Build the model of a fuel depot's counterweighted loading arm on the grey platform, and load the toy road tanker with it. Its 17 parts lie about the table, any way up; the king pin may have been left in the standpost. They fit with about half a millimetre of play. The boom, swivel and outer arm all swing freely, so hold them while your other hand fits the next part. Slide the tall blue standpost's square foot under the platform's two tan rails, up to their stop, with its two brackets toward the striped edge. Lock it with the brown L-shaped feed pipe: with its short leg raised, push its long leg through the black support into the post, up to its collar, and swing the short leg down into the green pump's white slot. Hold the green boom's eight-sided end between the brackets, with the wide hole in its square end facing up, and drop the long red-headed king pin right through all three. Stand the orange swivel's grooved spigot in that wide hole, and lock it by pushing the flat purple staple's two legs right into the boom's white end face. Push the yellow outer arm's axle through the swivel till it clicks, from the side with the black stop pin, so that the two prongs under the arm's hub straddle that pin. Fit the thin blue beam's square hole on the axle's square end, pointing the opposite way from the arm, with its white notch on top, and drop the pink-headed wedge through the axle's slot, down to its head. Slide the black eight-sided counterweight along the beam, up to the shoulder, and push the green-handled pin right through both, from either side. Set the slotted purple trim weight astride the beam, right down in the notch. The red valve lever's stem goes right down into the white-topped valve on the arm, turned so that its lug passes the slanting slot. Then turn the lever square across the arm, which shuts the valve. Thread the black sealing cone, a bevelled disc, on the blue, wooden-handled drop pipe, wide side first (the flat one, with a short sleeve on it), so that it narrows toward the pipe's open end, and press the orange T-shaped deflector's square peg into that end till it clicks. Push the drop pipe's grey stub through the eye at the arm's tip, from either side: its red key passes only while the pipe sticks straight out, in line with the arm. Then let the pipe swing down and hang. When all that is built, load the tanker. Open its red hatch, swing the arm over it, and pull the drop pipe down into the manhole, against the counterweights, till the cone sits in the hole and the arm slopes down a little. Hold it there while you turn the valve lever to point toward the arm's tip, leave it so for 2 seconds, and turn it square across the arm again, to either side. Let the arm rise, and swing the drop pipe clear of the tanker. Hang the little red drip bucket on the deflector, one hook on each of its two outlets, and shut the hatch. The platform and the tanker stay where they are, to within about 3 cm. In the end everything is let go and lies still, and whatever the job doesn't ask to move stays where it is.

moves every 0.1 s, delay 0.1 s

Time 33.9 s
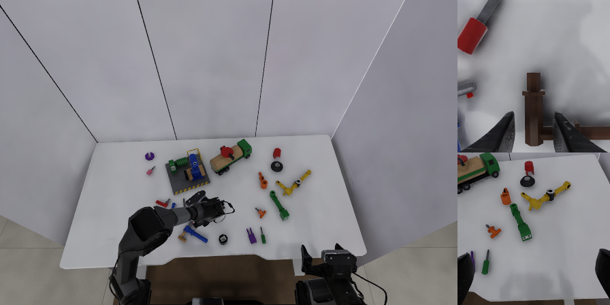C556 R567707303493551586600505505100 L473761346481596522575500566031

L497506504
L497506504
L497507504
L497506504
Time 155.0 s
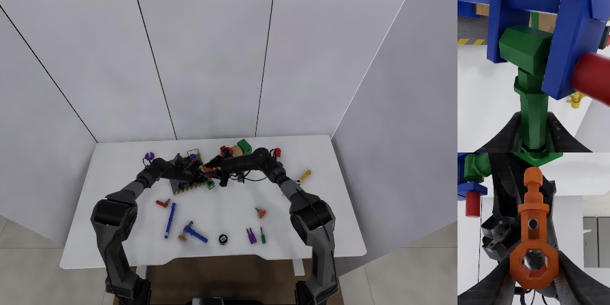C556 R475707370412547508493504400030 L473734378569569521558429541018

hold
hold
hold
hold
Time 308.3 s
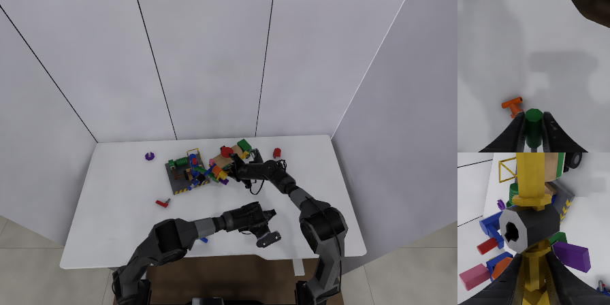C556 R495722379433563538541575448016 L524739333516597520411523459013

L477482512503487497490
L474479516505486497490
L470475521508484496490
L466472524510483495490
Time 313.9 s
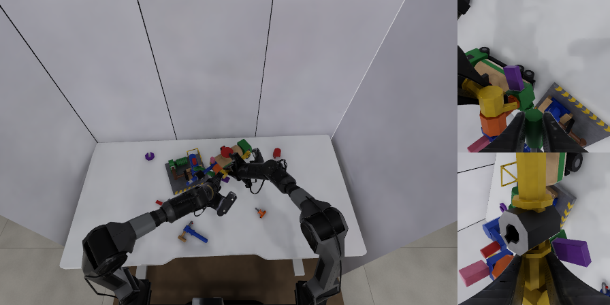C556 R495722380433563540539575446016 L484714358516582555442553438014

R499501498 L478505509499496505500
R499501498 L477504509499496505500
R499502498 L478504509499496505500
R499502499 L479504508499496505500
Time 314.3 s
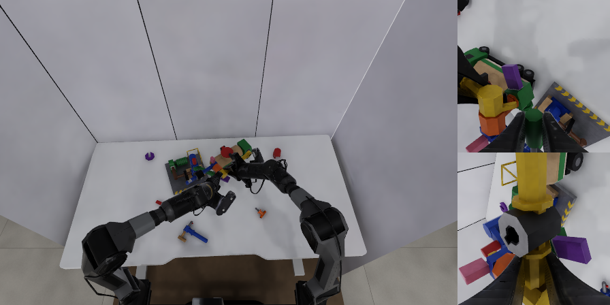C556 R495721380433563539539575446016 L484714359517582555442553438014

R499502499 L479504508499496505500
R499502499 L479504507500495505500
R499502499 L479504507500495504500
R499501499 L480504507499495504500
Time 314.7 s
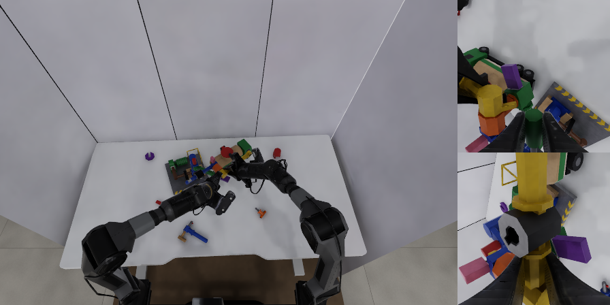C556 R495721380433563539539575447016 L483714359517582554442553438014

R500501499 L480504508499495505500
L479504508499495505500
L479504508499495505500
L480503508500495505500
L483504505501495506500
L486505503501495507500
L491505499501496507500
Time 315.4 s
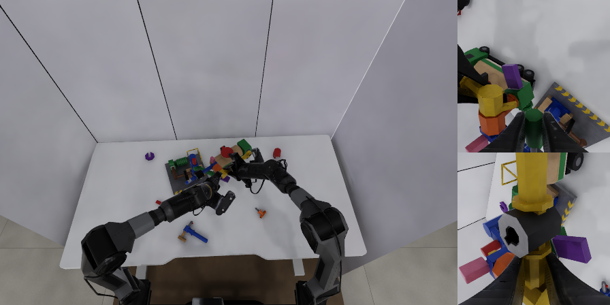C556 R495721380433563539539575447016 L483714359517582555443554438014

L495505496501496507500
L495506497500497506500
L498506496500497505500
R501501502 L501506495499498504500
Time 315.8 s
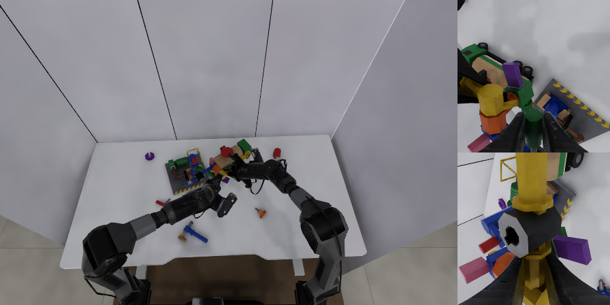C556 R495721379432563538541575448016 L484714357513581557442553438014

R501501502 L503506494499498503500
R501501502 L501505496499499503500
R501501503 L503506495
R501501503 L505506494
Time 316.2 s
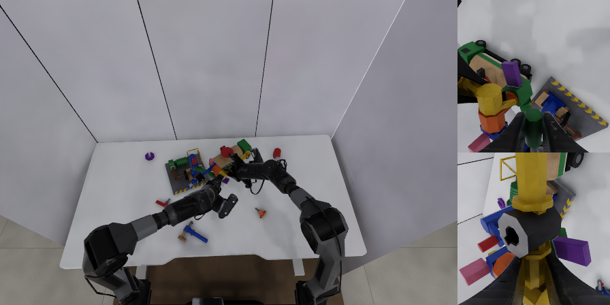C556 R495721379432563538542575449016 L484714357511581558442552437014

R501501503 L507506492
R501501502 L505507493
L504506494
L503506495498499502500
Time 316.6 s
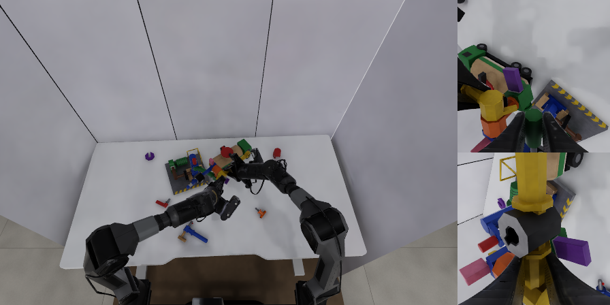C556 R495721379432563538541575448016 L486714355511581558442552438014

L502506496498499502500
L501506497
L500507497
L500507497
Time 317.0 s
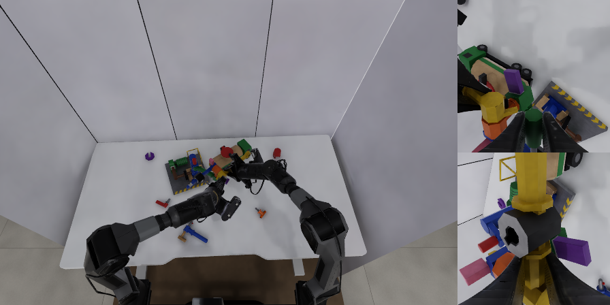C556 R495721379432563538541575448016 L486715355511581558442552437014

L500505498
L500503498
hold
hold
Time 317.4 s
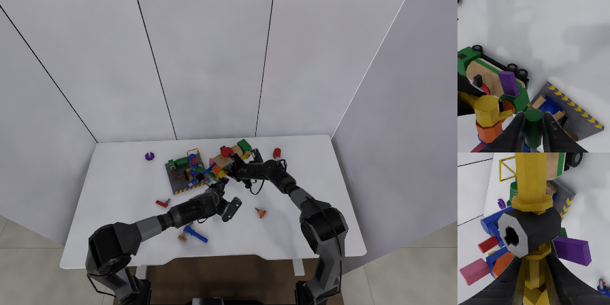C556 R495721379432563538540575447016 L486716354509582557441550437014

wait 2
L499500501502501498500
L498500501504502496500
L498501501506503494500
L498499502507504493500
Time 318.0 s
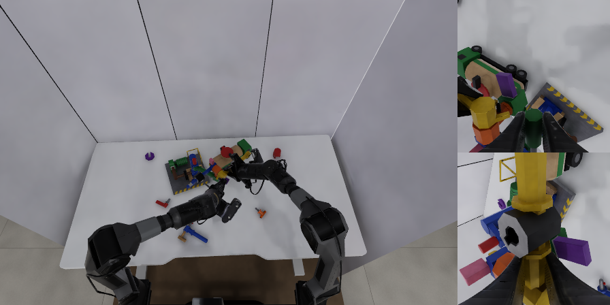C556 R495721379432563538540575447016 L486717354510581557442552437014

L499498502507504492500
L499497502507504492500
L498497502508504492500
L498498503508504492500
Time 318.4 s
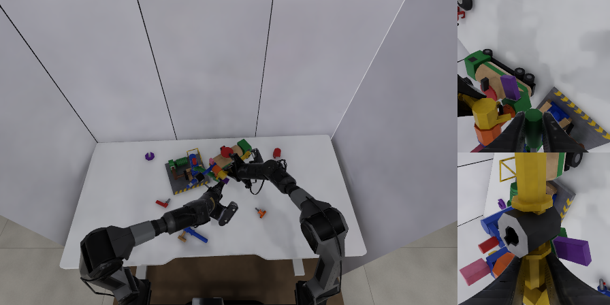C556 R495721379432563538540575447015 L486718353518577562443559443014

L498498503508505492500
L498497502507505493500
L498496503507504493500
L497496503506502493500
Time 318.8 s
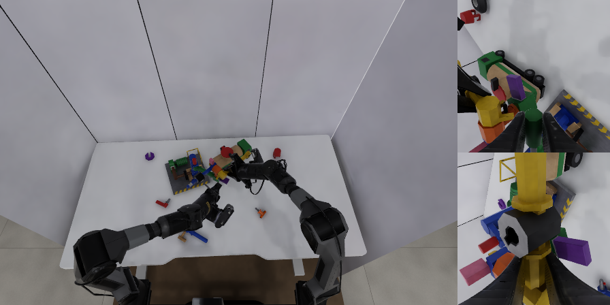C556 R495721379432563538540575447016 L485718354527570566446568450014

L497496503506501494500
L497496503506501494500
L497496503505501495500
L497497503505501495500
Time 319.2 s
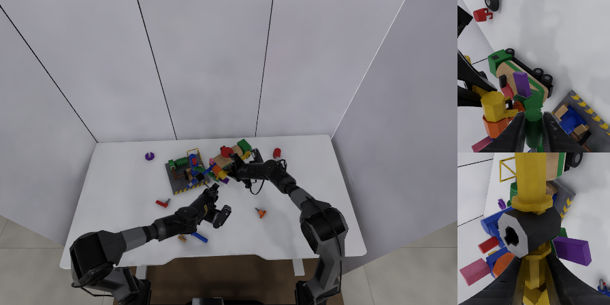C556 R495721379432563538540575447016 L484718355531564570450574455014

L498497502503501496500
L498497501502501497500
L498497500
L498497499
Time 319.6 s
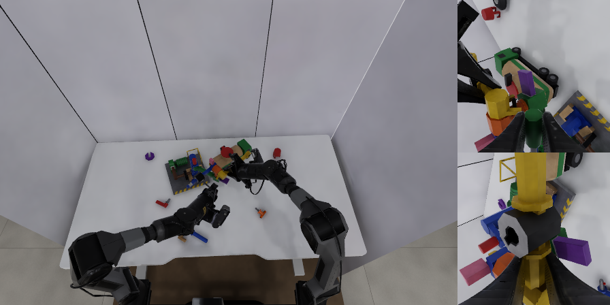C556 R495721379432563538540575447016 L484718355533562572452576457014

L498498499
L499498500
hold
hold
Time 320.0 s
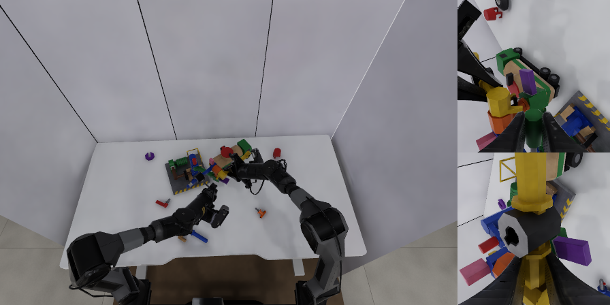C556 R495721379432563538540575447016 L484717355534561572452577457014

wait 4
L500500499
L499500500
L498500501
L497500502
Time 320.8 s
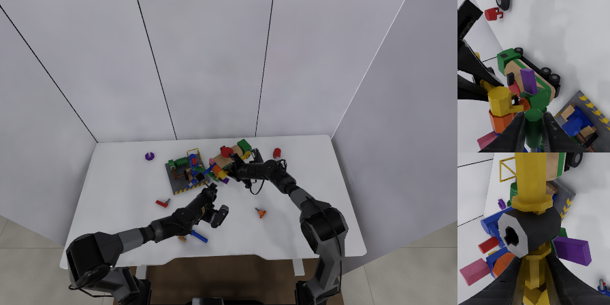C556 R495721379432563538540575447016 L483717355534561572452577457014

L497500503
L497500503
L497500503
L496500503
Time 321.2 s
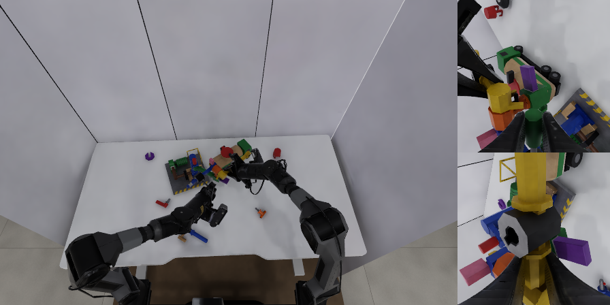C556 R495721379432563538540575447016 L482717356534561572452577458014

L497500502
L498500501
hold
hold
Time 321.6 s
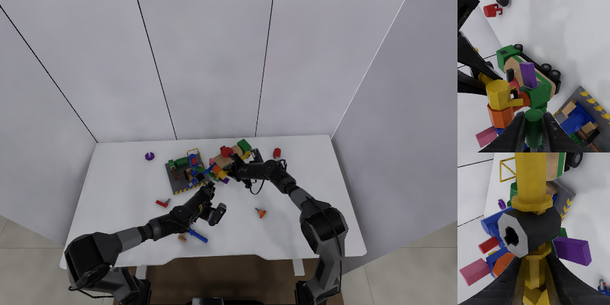C556 R495721379432563538540575447016 L482717357534561572452577458014

hold
L499500502
L497500503501500500500
L497500503
L497500503
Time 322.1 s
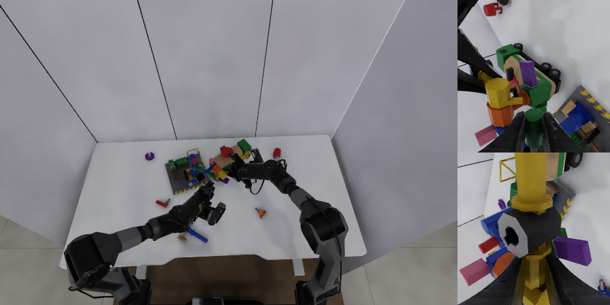C556 R495721379432563538540575447016 L481717358534561572452577458014

L497500504
L496499504
L495499505
L494499505
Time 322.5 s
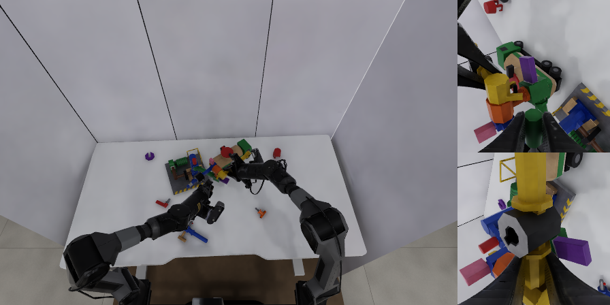C556 R495721379432563538540575447016 L480717359534560572452577458014

L496500504
L496500504
L495500504
L497500503
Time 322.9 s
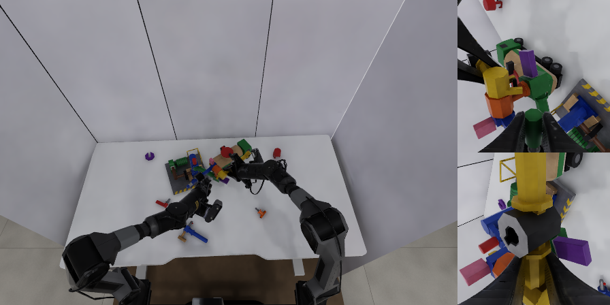C556 R495721379432563538540575447016 L478717361534560572451577459014

L497500503
L497499503
L496500504
L496499504
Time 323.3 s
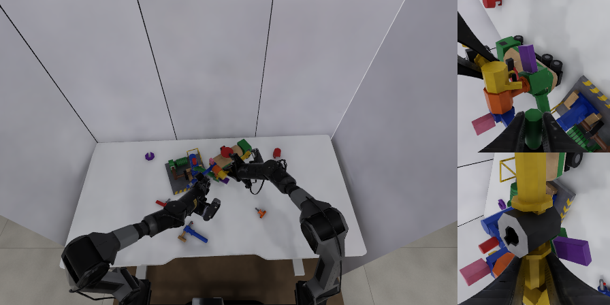C556 R495721379432563538540575447016 L477717362534560572451577459014

L498499502
hold
hold
hold
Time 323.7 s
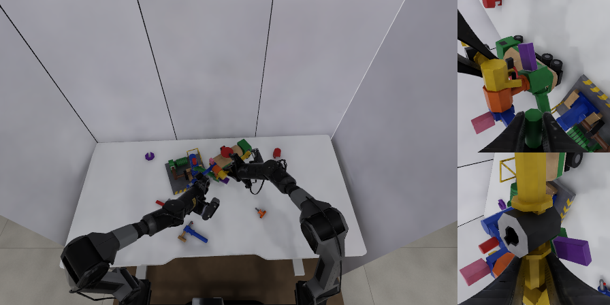C556 R495721379432563538540575447016 L476717362534560572451577459014

hold
hold
hold
hold
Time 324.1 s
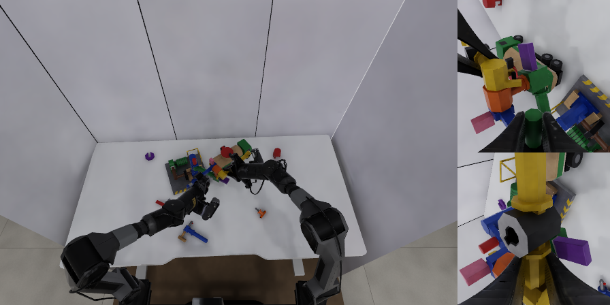C556 R495721379432563538540575447016 L476717362534560572451577459014

hold
L500500501
L500500500
L501500500500500500514
L501500500500500500514
L501500499500501500508
L502500499
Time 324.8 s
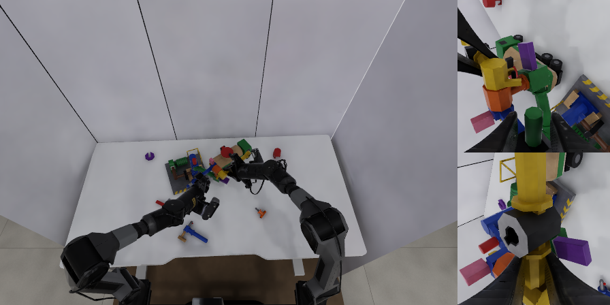C556 R495721379432563538540575447016 L476717362534560572451577459027

L502500499
hold
hold
hold
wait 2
